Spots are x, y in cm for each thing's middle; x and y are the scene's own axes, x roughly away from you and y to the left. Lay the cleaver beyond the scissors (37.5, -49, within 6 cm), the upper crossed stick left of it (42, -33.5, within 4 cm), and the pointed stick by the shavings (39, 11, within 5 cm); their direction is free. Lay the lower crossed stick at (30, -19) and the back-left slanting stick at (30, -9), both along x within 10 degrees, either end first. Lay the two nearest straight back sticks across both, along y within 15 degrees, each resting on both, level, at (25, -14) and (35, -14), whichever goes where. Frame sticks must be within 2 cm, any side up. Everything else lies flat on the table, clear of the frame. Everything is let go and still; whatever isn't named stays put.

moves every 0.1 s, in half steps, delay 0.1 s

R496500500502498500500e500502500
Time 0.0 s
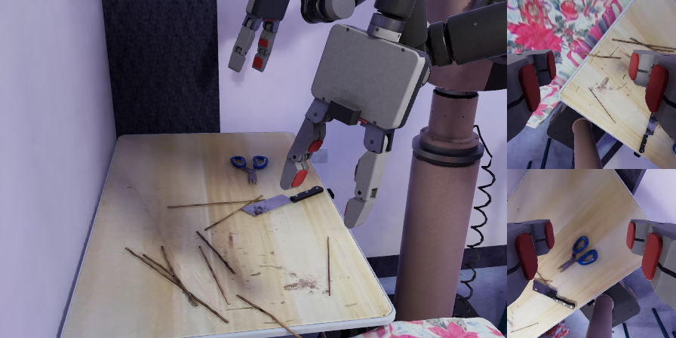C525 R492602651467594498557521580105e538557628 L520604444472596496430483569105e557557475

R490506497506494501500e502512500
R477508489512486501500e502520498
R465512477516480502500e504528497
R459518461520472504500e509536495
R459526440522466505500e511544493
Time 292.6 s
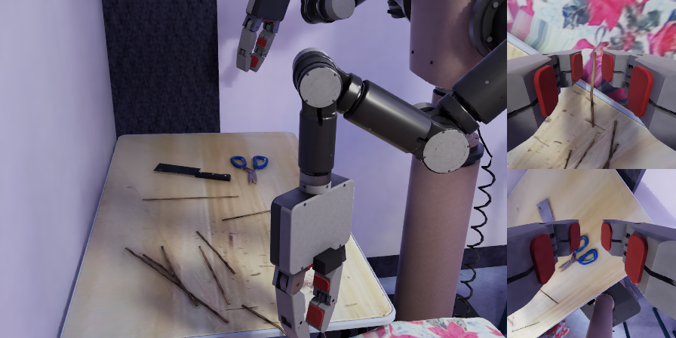C525 R492602651468595498557521579034e538557629 L516658433500600499425500434034e566583450

hold
hold
hold
hold
hold
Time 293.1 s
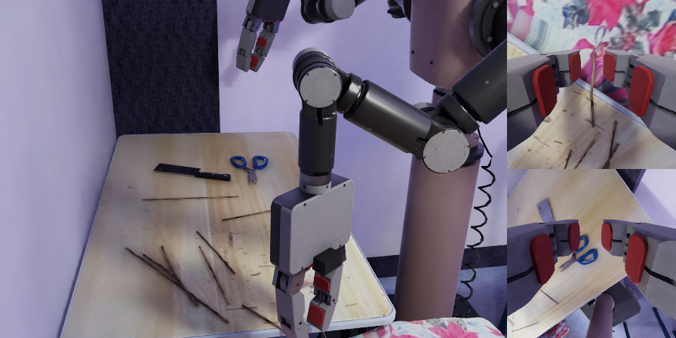C525 R492602651468595498557521579036e538557629 L516658433500600499425500434036e566583450

hold
L500500500500500500505
hold
hold
hold
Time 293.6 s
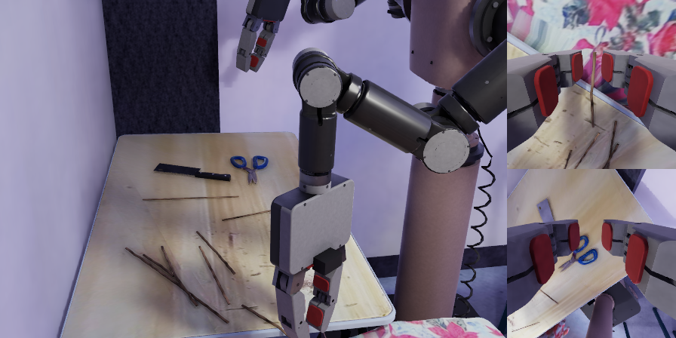C525 R492602651468595498557521579035e538557629 L516658433500600499425500434033e566583450

hold
hold
hold
L500500500500500500506
hold
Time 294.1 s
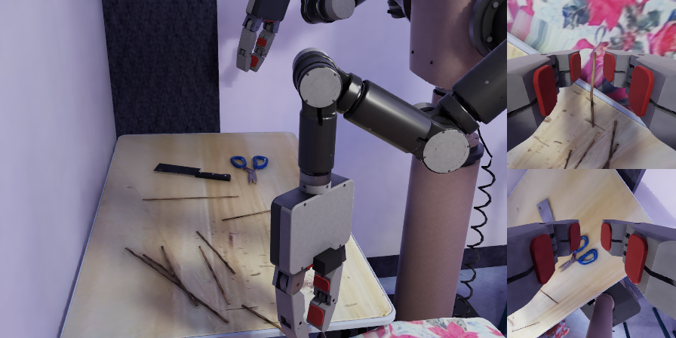C525 R492602651468595498557521579036e538557629 L516658433500600499425500434037e566583450

hold
hold
hold
hold
hold
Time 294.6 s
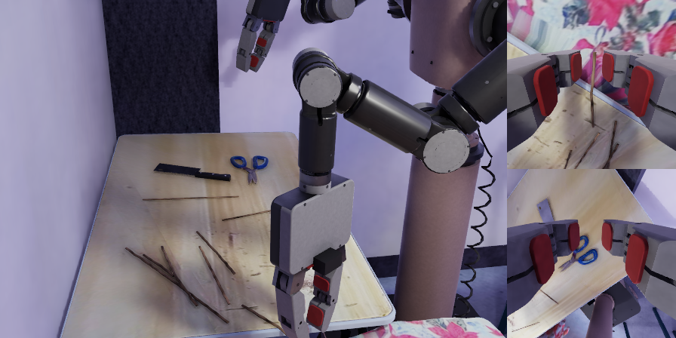C525 R492602651468595498557521579036e538557629 L516658433500600499425500434033e566583450

L500500500500500500505
hold
hold
L500500500500500500505
hold
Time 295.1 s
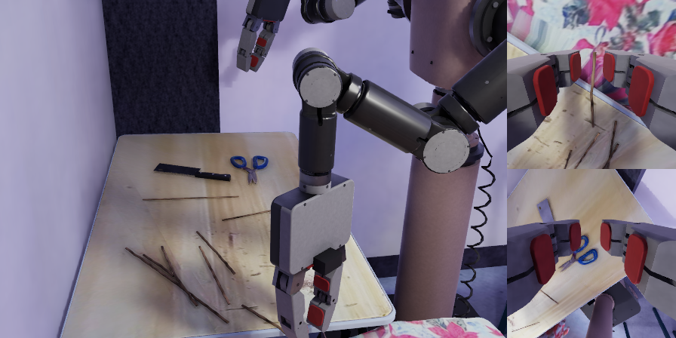C525 R492602651468595498557521579035e538557629 L516658433500600499425500434037e566583450

hold
hold
hold
hold
hold
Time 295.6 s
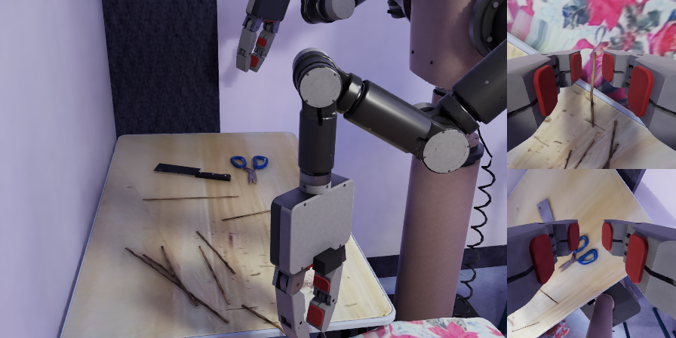C525 R492602651468595498557521579036e538557629 L516658433500600499425500434033e566583450

L500498500500500500505
L500500500
hold
L500500500500500500505
hold
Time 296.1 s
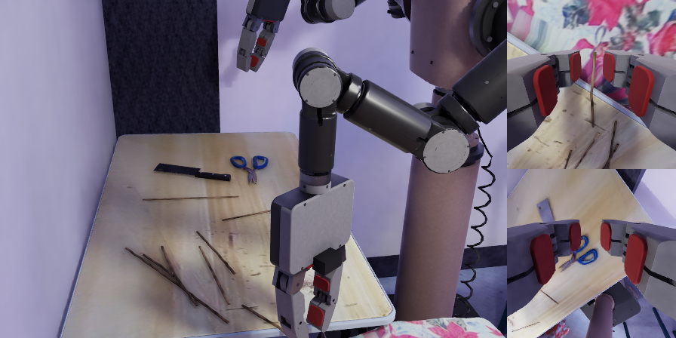C525 R492602651468595498557521579035e538557629 L516658433500600499425500434036e566583450

hold
hold
hold
hold
hold
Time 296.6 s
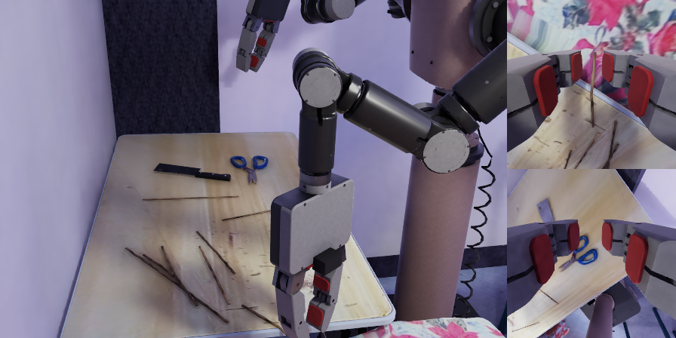C525 R492602651468595498557521579036e538557629 L516658433500600499425500434033e566583450

L500500500500500500505
hold
hold
hold
hold
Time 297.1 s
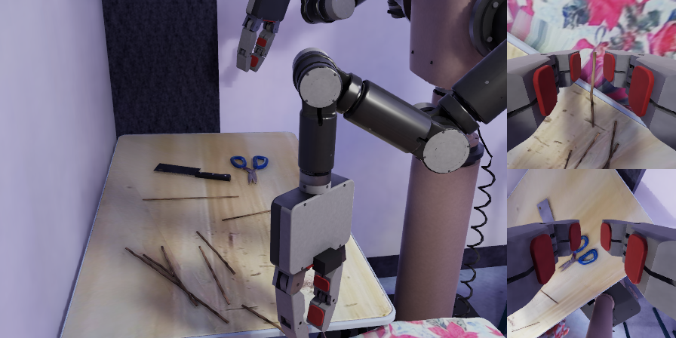C525 R492602651468595498557521579035e538557629 L516658433500600499425500434037e566583450

hold
hold
hold
hold
hold
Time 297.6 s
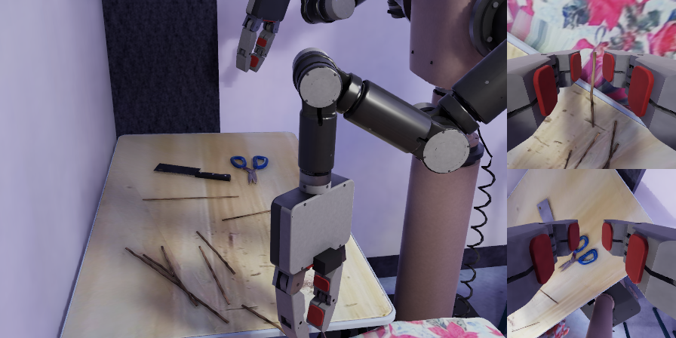C525 R492602651468595498557521579036e538557629 L516658433500600499425500434034e566583450

L498508500500500500494
L498516500500500500490
L500520500
L500518500
L498516500
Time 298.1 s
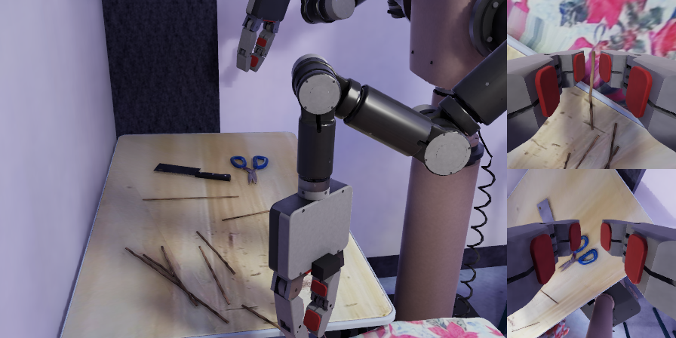C525 R492602651468595498557521579035e538557629 L515661433500600499425499434026e567584450

L498514500500502500500
L500512500
L500512500
L500512500
L500510498
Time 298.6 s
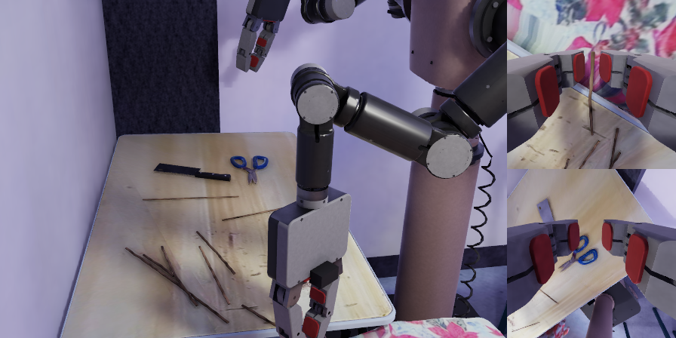C525 R492602651468595498557521579037e538557629 L515664433500600499425499434024e568585450

L500508498
L500508500
L500506500
L500506500
L500506500
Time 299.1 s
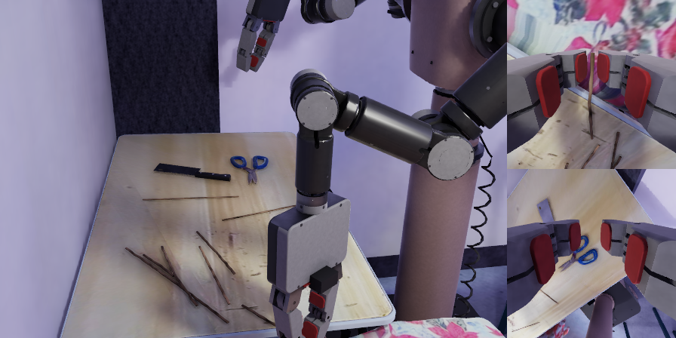C525 R492602651468595498557521579034e538557629 L515666432500600499425499434023e568586450

L500506500
L500504500
L500504500
L498506500
L500506500
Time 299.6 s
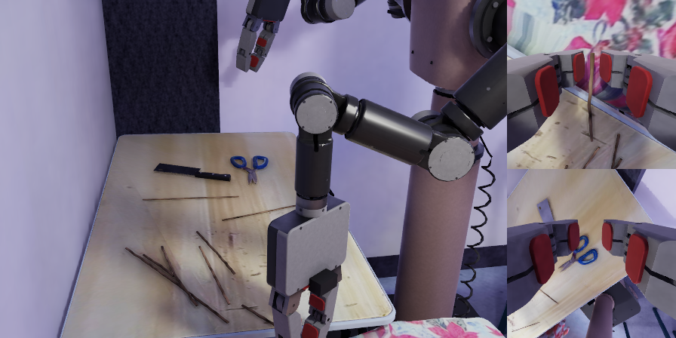C525 R492602651468595498557521579037e538557629 L514668433500600499424499434026e569586450

L500504500502502500500
L500504500
L500504500
L500506500
L500504500
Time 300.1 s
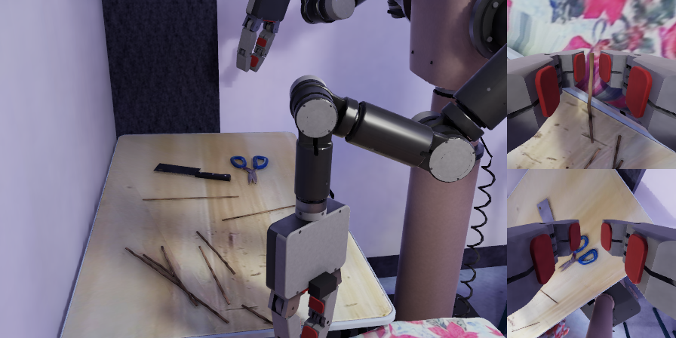C525 R492602651468595498557521579034e538557629 L514669433500600500424500435023e569586449

hold
hold
hold
hold
hold
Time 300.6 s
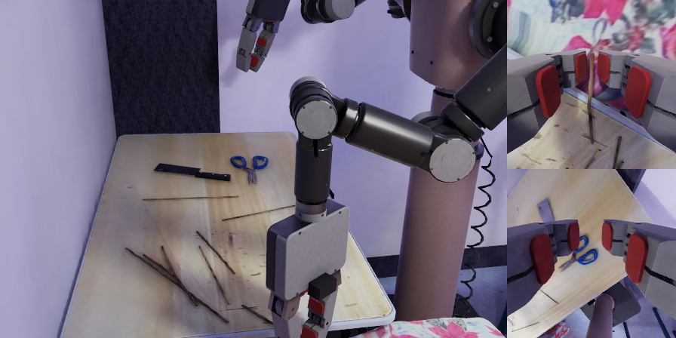C525 R492602651468595498557521579037e538557629 L514669433500600500424500435024e569586449

hold
hold
hold
hold
hold
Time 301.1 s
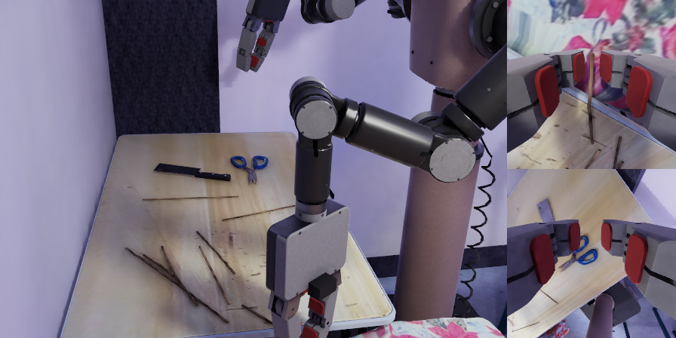C525 R492602651468595498557521579034e538557629 L514669433500600500424500435026e569586449

hold
hold
hold
hold
hold
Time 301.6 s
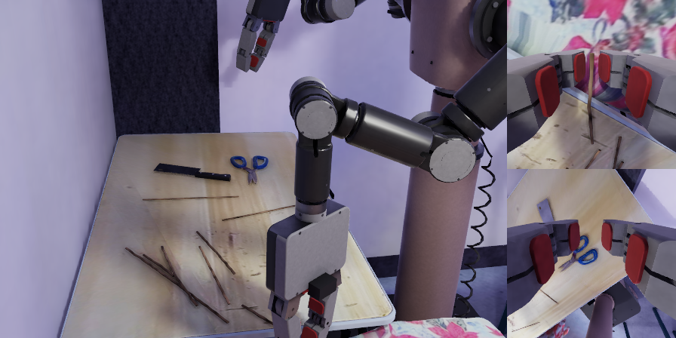C525 R492602651468595498557521579037e538557629 L514669433500600500424500435023e569586449

hold
hold
hold
hold
hold
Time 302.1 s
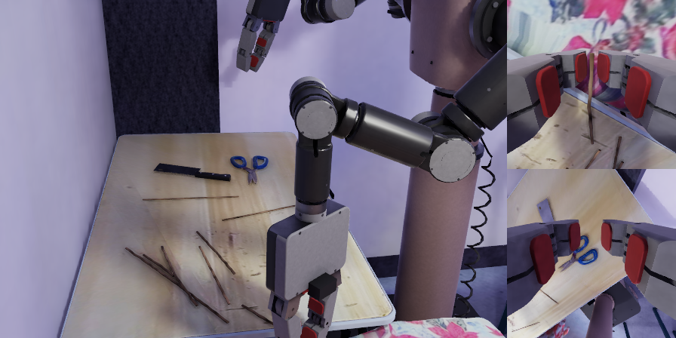C525 R492602651468595498557521579034e538557629 L514669433500600500424500435024e569586449

hold
hold
hold
hold
hold
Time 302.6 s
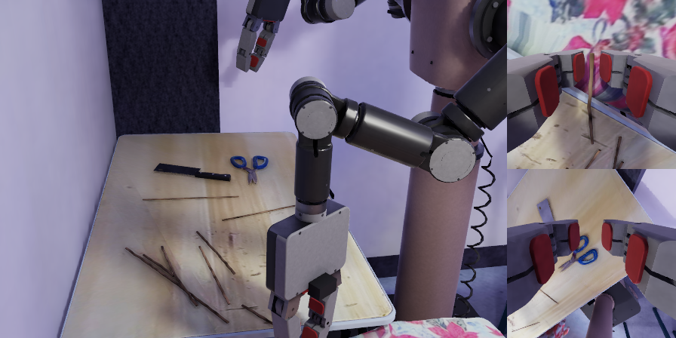C525 R492602651468595498557521579037e538557629 L514669433500600500424500435026e569586449

hold
hold
hold
hold
hold
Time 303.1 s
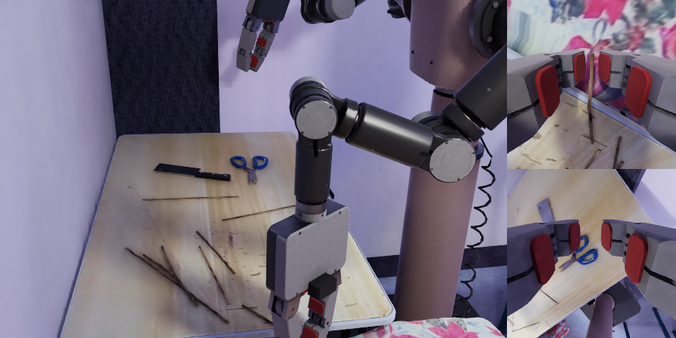C525 R492602651468595498557521579034e538557629 L514669433500600500424500435023e569586449

hold
hold
hold
hold
hold
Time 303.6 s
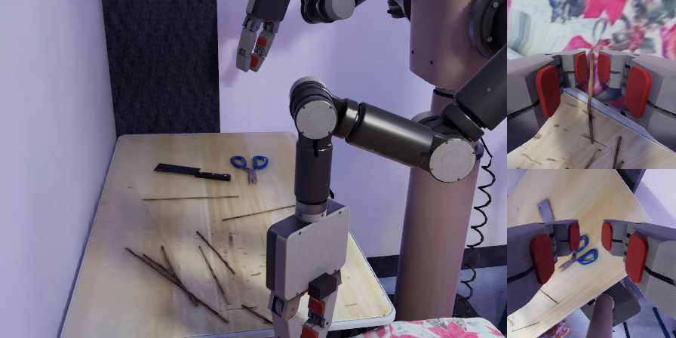C525 R492602651468595498557521579037e538557629 L514669433500600500424500435024e569586449

hold
hold
hold
hold
hold
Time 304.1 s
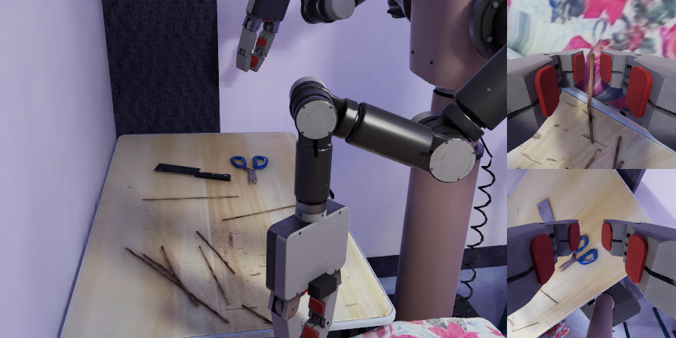C525 R492602651468595498557521579034e538557629 L514669433500600500424500435026e569586449

hold
hold
L498502498498500500487
L498502498498500500485
hold
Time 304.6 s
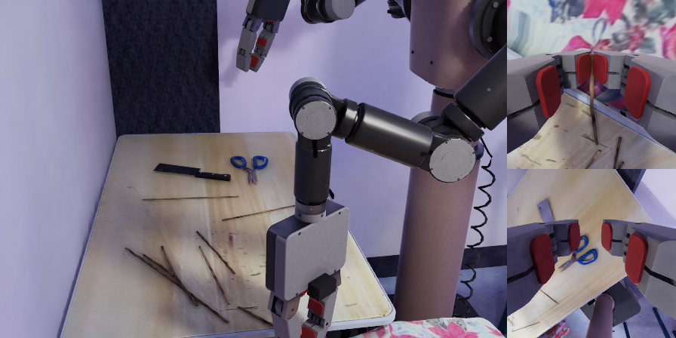C525 R492602651468595498557521579036e538557629 L514669432500600500424500435011e569586449

hold
hold
hold
L500470500
L502440500
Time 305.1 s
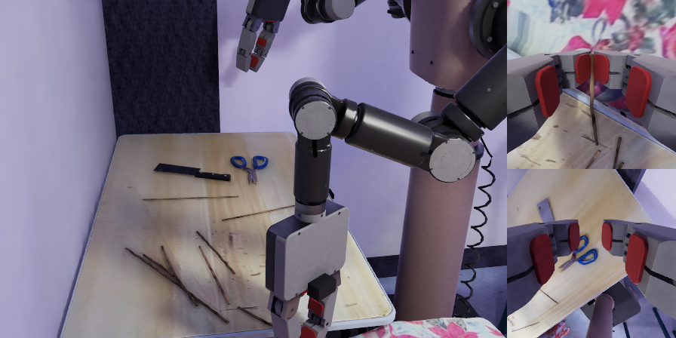C525 R492602651468595498557521579035e538557629 L515669432501600500424500435010e569586450

L494436517
L496444534
L495446542
L495448542
L497470524
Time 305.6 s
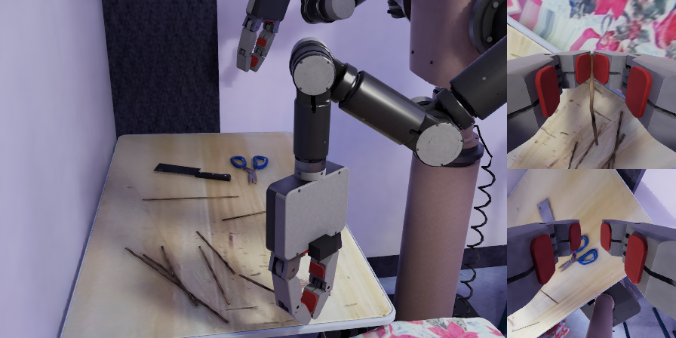C525 R492602651468595498557521579035e538557629 L515654439501600500424500435010e565581453

L497492508
hold
hold
hold
hold
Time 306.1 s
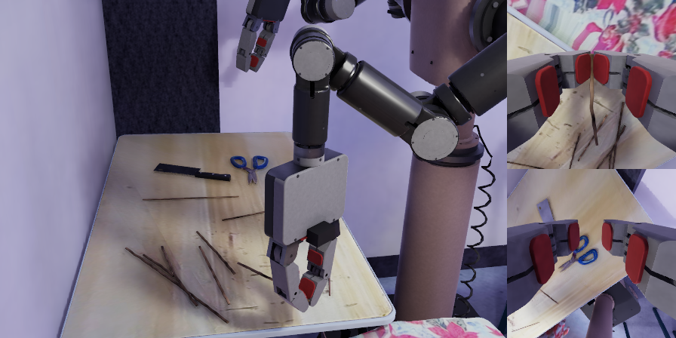C525 R492602651468595498557521579036e538557629 L514651441500600500424500436010e564580455

hold
hold
hold
hold
hold
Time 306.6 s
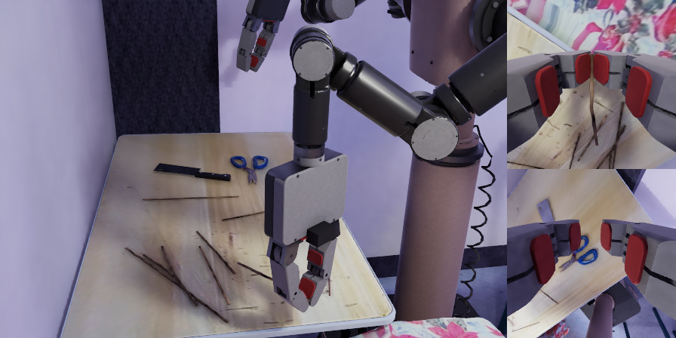C525 R492602651468595498557521579034e538557629 L514651441500600500424500436010e564580455

hold
hold
hold
hold
hold
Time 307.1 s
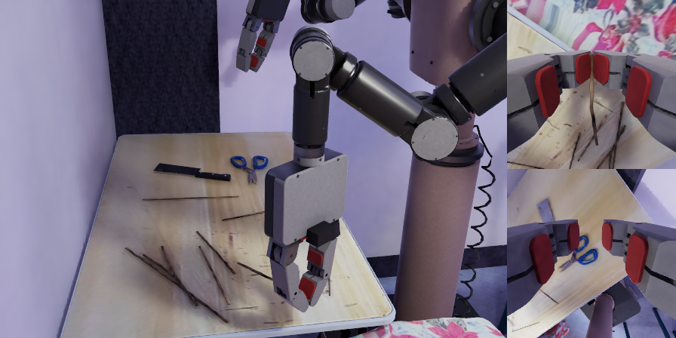C525 R492602651468595498557521579037e538557629 L514651441500600500424500436010e564580455

hold
hold
hold
hold
hold
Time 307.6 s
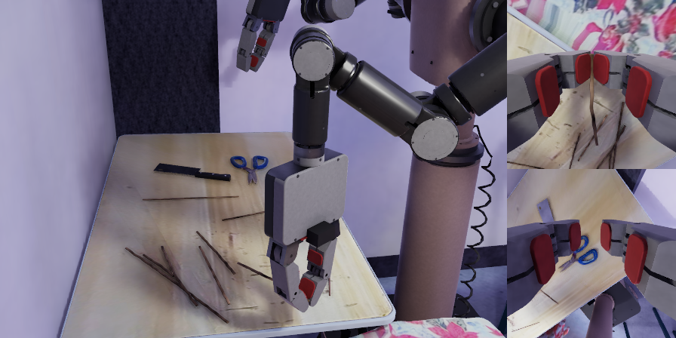C525 R492602651468595498557521579034e538557629 L514651441500600500424500436010e564580455

hold
hold
hold
hold
hold
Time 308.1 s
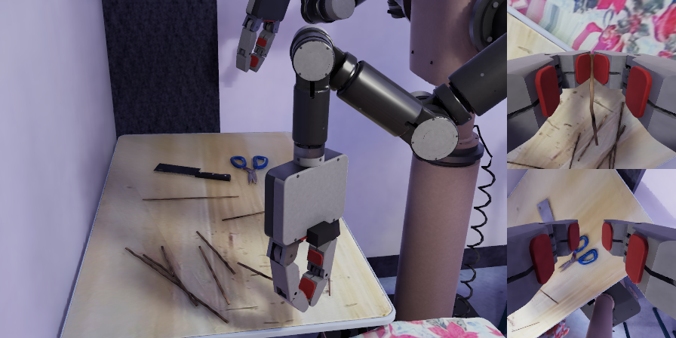C525 R492602651468595498557521579037e538557629 L514651441500600500424500436010e564580455

hold
hold
hold
hold
hold
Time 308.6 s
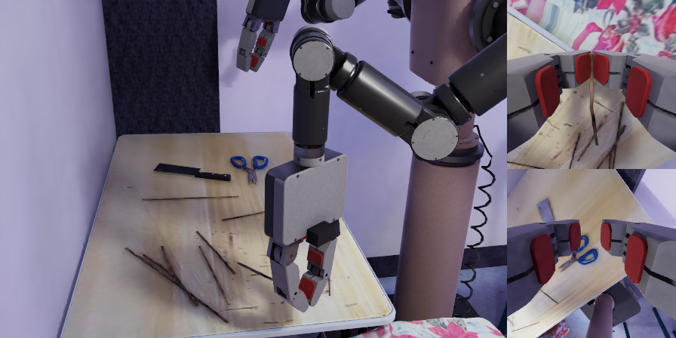C525 R492602651468595498557521579034e538557629 L514651441500600500424500436010e564580455

hold
hold
hold
hold
hold
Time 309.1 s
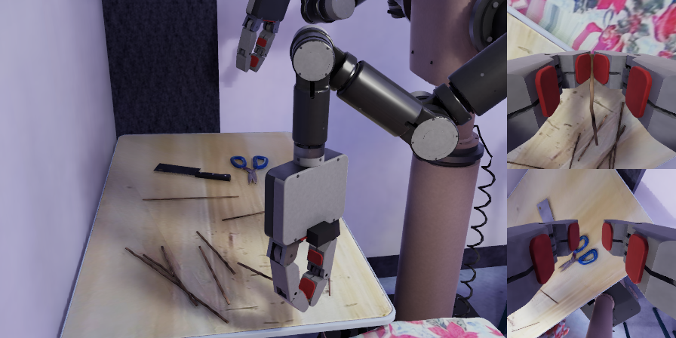C525 R492602651468595498557521579037e538557629 L514651441500600500424500436010e564580455

hold
hold
hold
hold
hold
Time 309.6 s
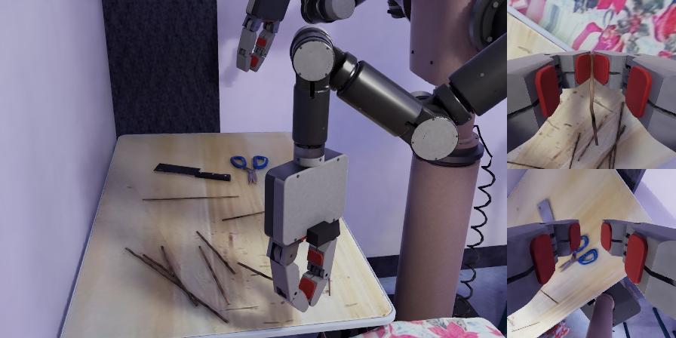C525 R492602651468595498557521579034e538557629 L514651441500600500424500436010e564580455

hold
hold
hold
hold
hold
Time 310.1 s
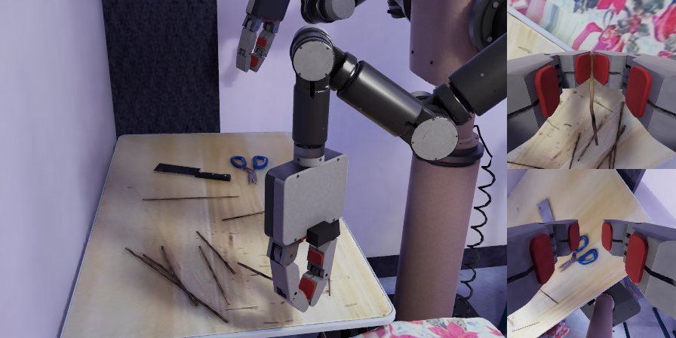C525 R492602651468595498557521579037e538557629 L514651441500600500424500436010e564580455

hold
hold
hold
hold
hold
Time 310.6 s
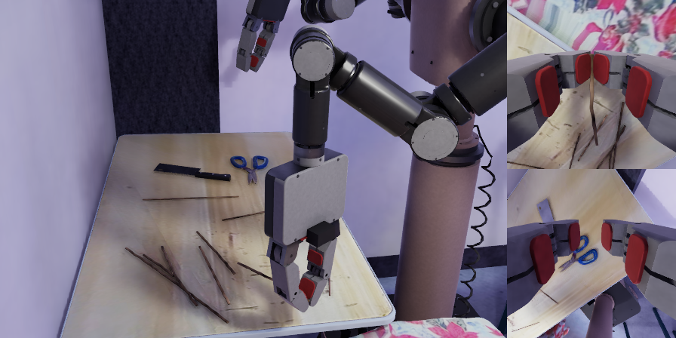C525 R492602651468595498557521579034e538557629 L514651441500600500424500436010e564580455

hold
hold
hold
hold
hold
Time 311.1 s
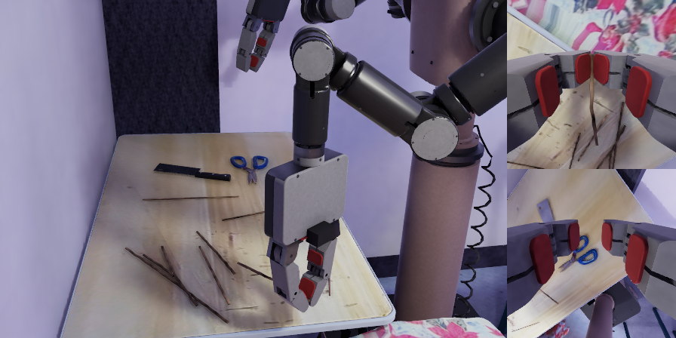C525 R492602651468595498557521579037e538557629 L514651441500600500424500436010e564580455

hold
hold
hold
hold
hold
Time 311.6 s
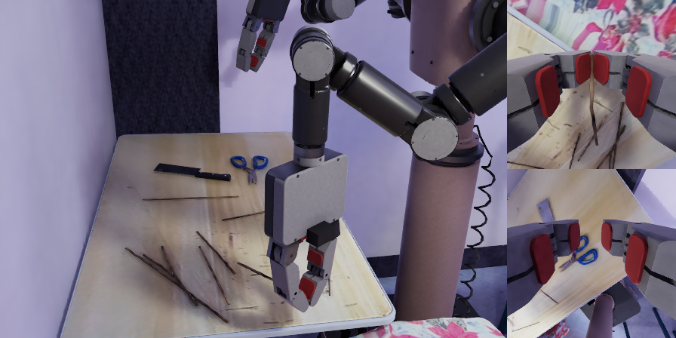C525 R492602651468595498557521579034e538557629 L514651441500600500424500436010e564580455

hold
hold
hold
hold
hold
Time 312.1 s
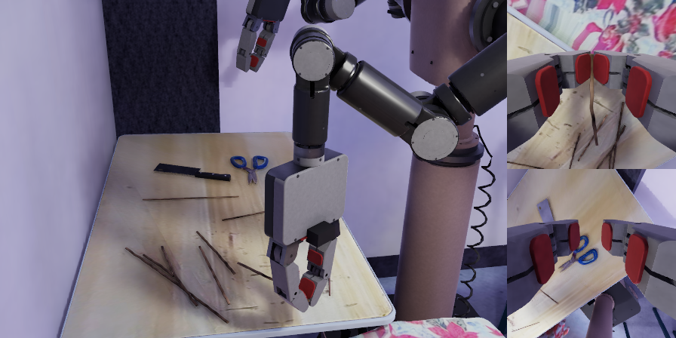C525 R492602651468595498557521579037e538557629 L514651441500600500424500436010e564580455

hold
hold
hold
hold
hold
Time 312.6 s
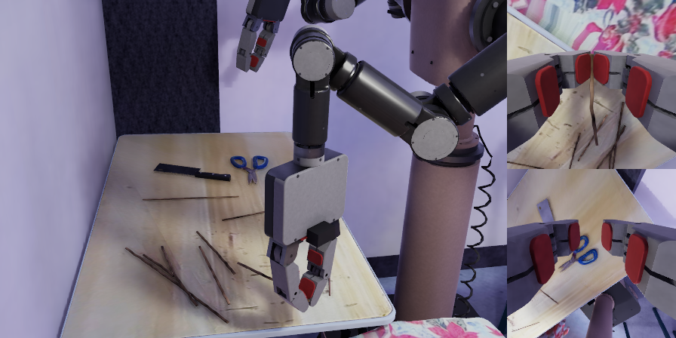C525 R492602651468595498557521579034e538557629 L514651441500600500424500436010e564580455

hold
hold
hold
hold
hold
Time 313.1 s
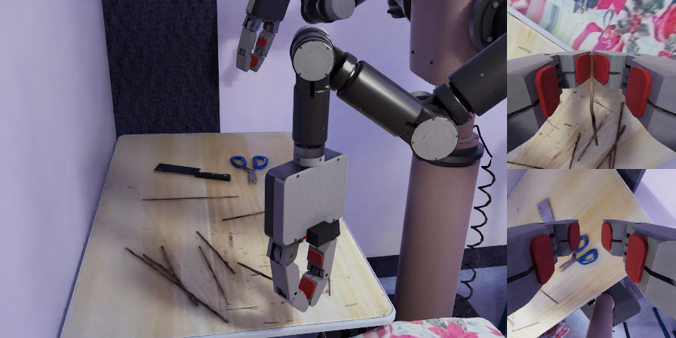C525 R492602651468595498557521579036e538557629 L514651441500600500424500436010e564580455

hold
L494498503500506502500e498498500
L476496517500520504500e498496504
L453496538497540508500e493492507
L436494563497558512500e493492509
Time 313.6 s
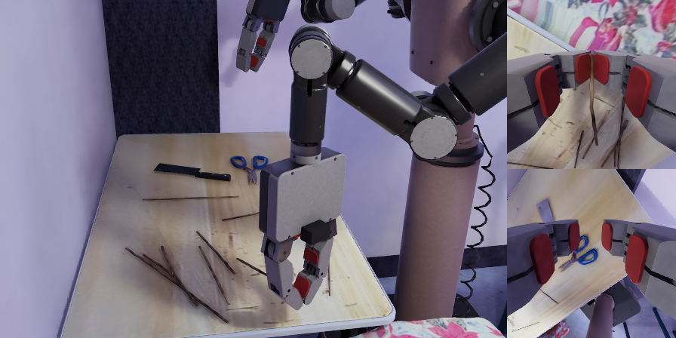C525 R492602651468595498557521579035e538557629 L510651444497600499417497444010e563579456

L427492586494574513500e490490513
L426492608494584515500e490488517
L434494627494592515500e490488519
L448498641492596513500e489486521
L465502649492596513500e489484523
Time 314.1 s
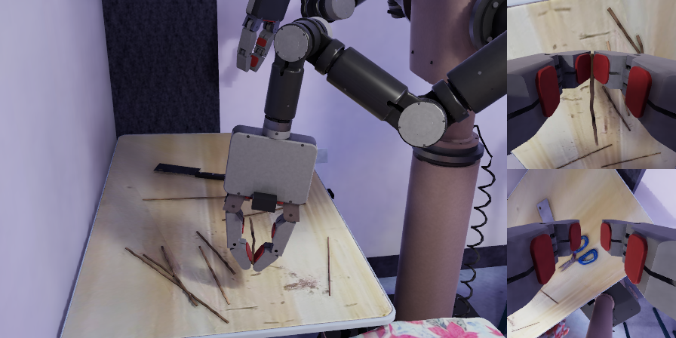C525 R492602651468595498557521579035e538557629 L492649471484599502403484517010e561576459

L483506651492594513500e491486523
L500510645491590511500e491486525
L514516631491582509500e493484525
L522518612493570507500e493488521
L525518588495558505500e496490518
